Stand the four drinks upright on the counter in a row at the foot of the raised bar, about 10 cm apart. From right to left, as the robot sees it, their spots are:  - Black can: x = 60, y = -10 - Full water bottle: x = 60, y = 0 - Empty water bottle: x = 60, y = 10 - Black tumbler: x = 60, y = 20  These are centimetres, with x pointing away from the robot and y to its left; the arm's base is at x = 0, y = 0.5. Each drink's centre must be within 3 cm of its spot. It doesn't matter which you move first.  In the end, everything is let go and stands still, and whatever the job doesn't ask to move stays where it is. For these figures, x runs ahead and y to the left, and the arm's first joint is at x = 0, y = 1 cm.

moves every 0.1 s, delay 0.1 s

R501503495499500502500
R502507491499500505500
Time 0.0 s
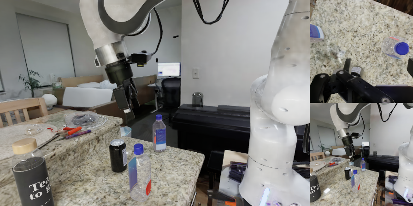C514 R480542376528596508492511401087e576442354

R504515478497500511500
R507522467495501517500
R511522460495501520478
R515520460495501522478
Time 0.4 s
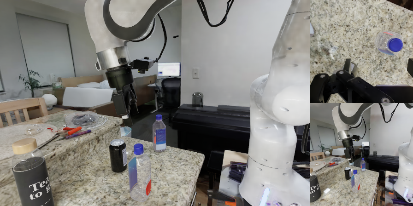C514 R479547370520598504490506401086e580442353

R516513469497501518482
R515507479498501514492
R511502489499500509500
R506499495500500506500
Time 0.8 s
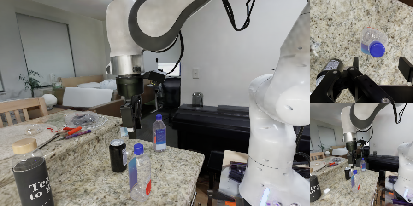C514 R482552361505600500489501401065e590443350

R503498497500500504500
R502498497500500503500
R501498497499500503500
R501498497
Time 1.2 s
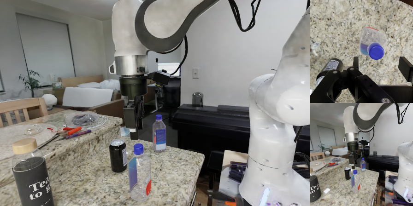C514 R482552361503600500489501401065e593444349

R502498497
R502498498
R502499499
hold
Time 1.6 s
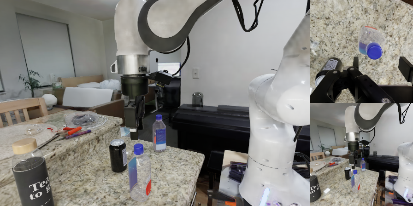C514 R483552360501600500489500401065e595444349

hold
hold
hold
hold
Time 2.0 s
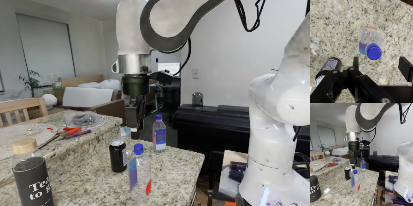C514 R483552360500600500489500401065e596444349

R498506501
R498512501
R498524501
R499534500
R499538500
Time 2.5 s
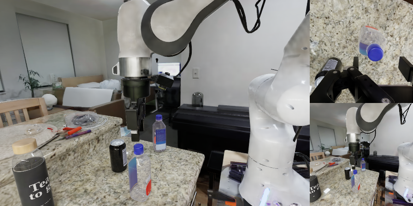C514 R483555360499600500489500401065e595444349

R498537498
R497528498
R497519497
R497511497
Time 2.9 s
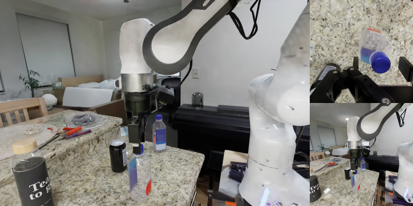C514 R484564361499600500489500401065e590443350

R497506497
R497503497
R497503497
R497503497501500499460
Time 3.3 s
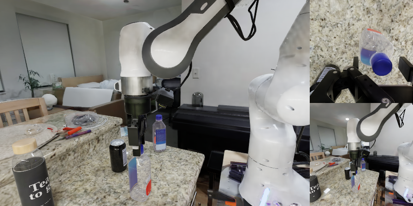C514 R483565361500600499489499401065e589443351

R498503497501500499460
R498502498501500499460
R498501500500501500460
R497499502500501500460
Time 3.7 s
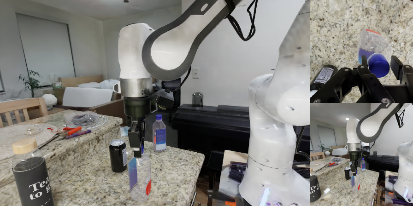C514 R483566360500600500490500400037e588443351

R498498502500501500468
R498498502500501500469
R498498502500501500469
R499499502
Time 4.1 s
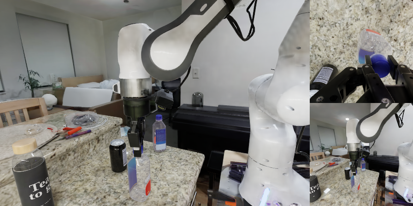C514 R483566359500600500490500400031e588443351

R500499502
R501500502
hold
R501493501
R500487500
R492478497500501499490
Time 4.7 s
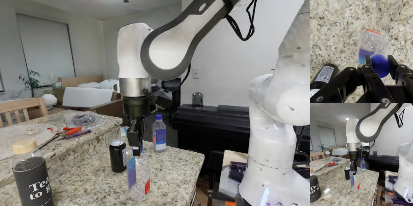C514 R482566360500600500489500401031e587443351

R486470494500502499490
R469473489501504499490
R455481485501505499490
R442491484501506498490
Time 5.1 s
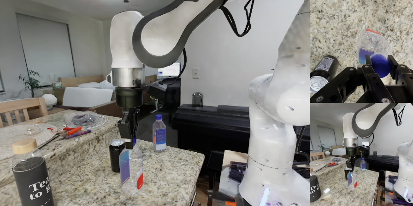C514 R476559358498600499486499401031e585443351

R433500486501507496490
R427505494500508496490
R423507501500508496490
R426507516500508496490
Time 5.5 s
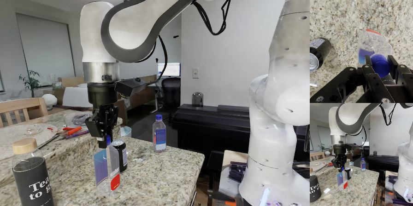C514 R458556355497600500479499402031e571443354

R430505528500508496490
R444504544500508496490
R456502557500508497490
R473501566501507497490
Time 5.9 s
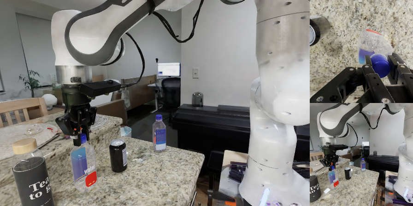C514 R439558363498600499470498405031e553447361

R486500571501507497490
R498502570501505497490
R506505569501504497490
R510509560501503498490
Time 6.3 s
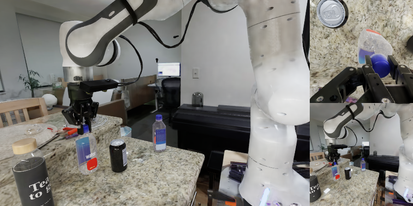C514 R433558385498600499459499409031e546451367

R512512551501502498490
R510510533
R505507520
R501503508500497500490
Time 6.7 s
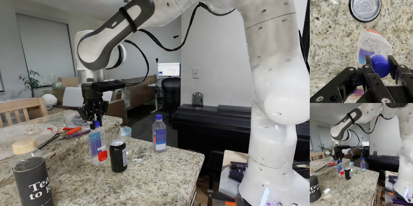C514 R437562401500600500453500412031e545452371

R499501502500496500490
R498500499500496500490
R498500499500496500490
R498500499500496500490
R499500499500496500490
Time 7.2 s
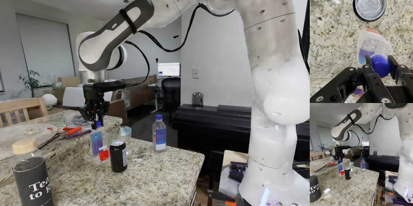C514 R438562403501600499453500412031e545452371

R499500499500497500490
hold
hold
hold
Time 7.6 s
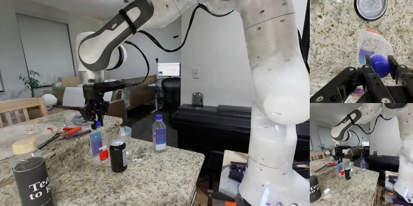C514 R437562403500600499455500410031e545452371

hold
hold
hold
hold
hold
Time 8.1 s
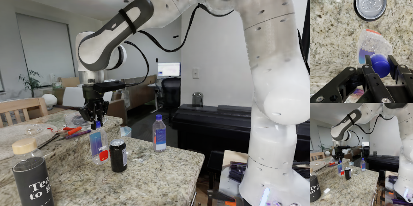C514 R437562403500600499456500410031e545452371

hold
R499503501
R497507501
R496509501
R495511501
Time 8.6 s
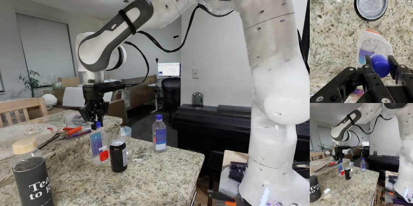C514 R437563403501600499456500410031e544452372

R495510502
R496508502
R496505502
R497503501
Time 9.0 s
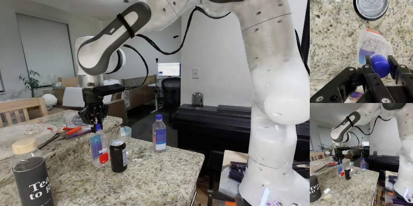C514 R437566403501600499456500410031e543453372

R497502501501500501535
R498501501501500501535
R498501501501500501535
R498501501501500501526
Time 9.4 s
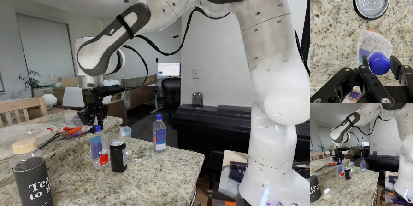C514 R436566403501600499456500410044e542454372

R498501501501500501516
R499501501501500501507
hold
hold
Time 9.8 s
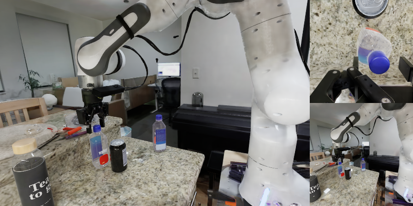C514 R436566403500600499456499410066e542454372

R502501501
R502501501
R502500500
R502500500
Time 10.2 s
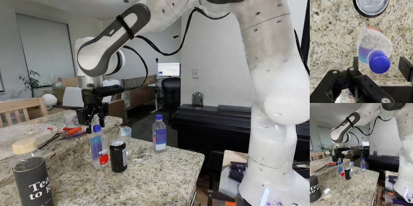C514 R435566403500600499456500410066e542454373

R502500500
R509500497
R515500495
R533500488
R549497482
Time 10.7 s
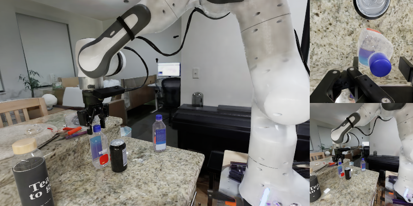C514 R437568403501600500456500410066e543453372

R560494477500501500522
R565491475500501501522
R554490478500501502519
R541491481499501502509
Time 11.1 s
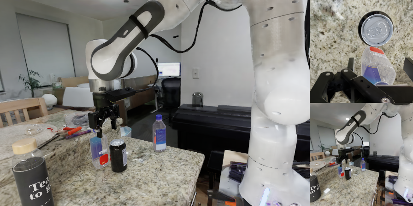C514 R450569399502600501457502410083e551449368

R526492486
R514493489
R507495492
R503495493
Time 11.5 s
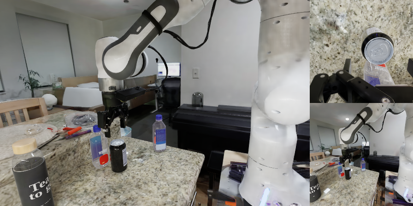C514 R458568396502600502456502410087e558446365

R502495493
R502495493
R502495494
R502496496
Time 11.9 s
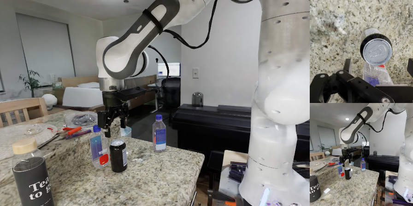C514 R458568396501600501455501411087e559446364

R502497498
hold
hold
hold
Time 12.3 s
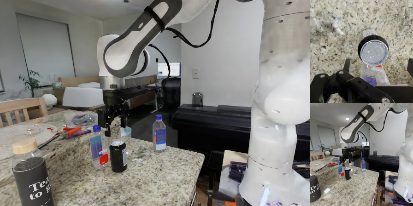C514 R458566394500600500456500410087e560445364

R500501502
R499501502
hold
hold
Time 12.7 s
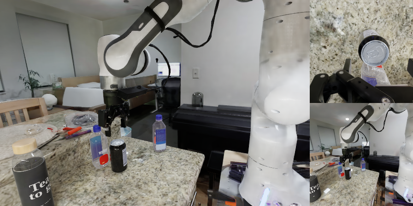C514 R459566394500600500456500410087e560445364

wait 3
R498506500
R498511500
R498523501
R497534501
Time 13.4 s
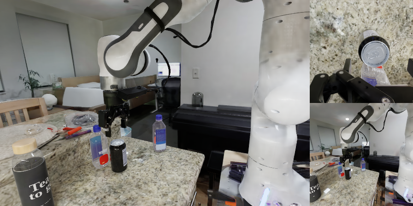C514 R459567394500600500456500410087e560445364

R497541501
R498545501
R498539502
R498533503
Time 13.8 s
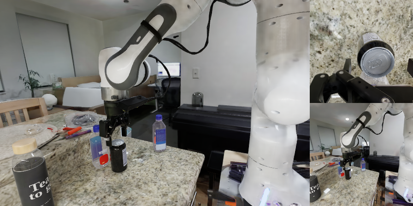C514 R459578394500600498456499410087e555447366

R498522503
R498514504
R498508504
R499504504
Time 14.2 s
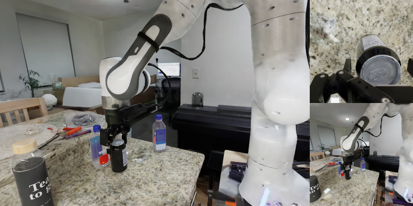C514 R458584394500600498456498410087e551449368

R499503504
R499503504
R499503504503500500460
R500503503502501500460
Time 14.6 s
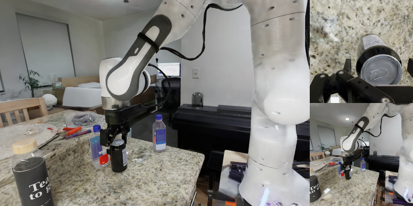C514 R458584394500600498457499410086e550449369

R500503502501501500460
R500502501501501500460
R500501501501501500460
R501501501501501500460
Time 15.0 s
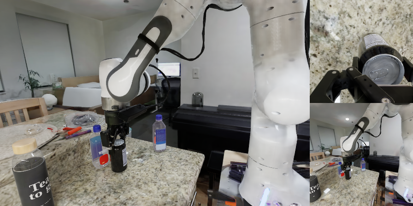C514 R458585394500600500456500410067e550449369

R501501500500501500460
hold
hold
hold
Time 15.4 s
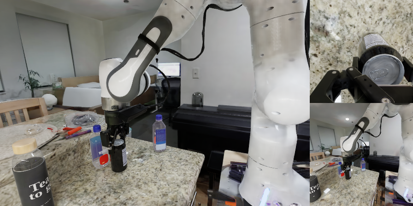C514 R458585395500600500456500410067e550449369

hold
R501495500
R501489500
R505476508
R508463516
R514457532
R518453545
R518459558
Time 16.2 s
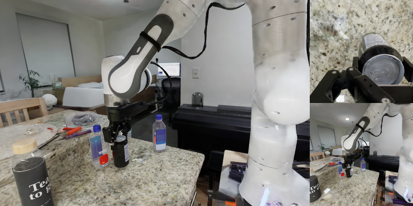C514 R460581400500600501454501411067e552448369

R516468565498497500490
R508476567498497500490
R500482567497497500490
R488491566497497500490
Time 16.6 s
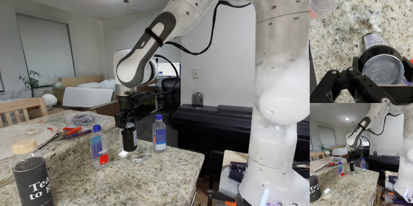C514 R467576421500600503453503412067e556448371

R480500565496496500490
R474508558496496500490
R471513551496497500490
R473510535496497500490
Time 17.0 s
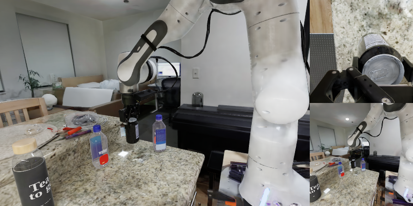C514 R466578440501600503453503412067e550451378

R476504523496497500490
R481496511496497501490
R485489505496497501490
R489485501496497501490
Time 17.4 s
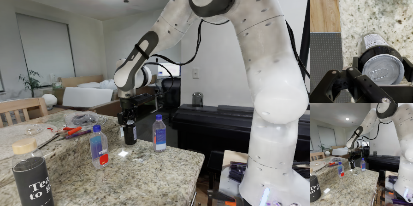C514 R462584447501600503453503412067e544456384

R491483500496497501490
R492484499496497501490
R492485499497497501490
R494487499497497501490
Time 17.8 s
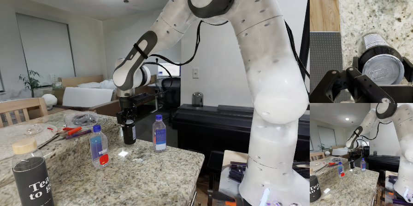C514 R461583447501600502454502411067e543457385

R496490499
R499495498
R501498498
R501500498
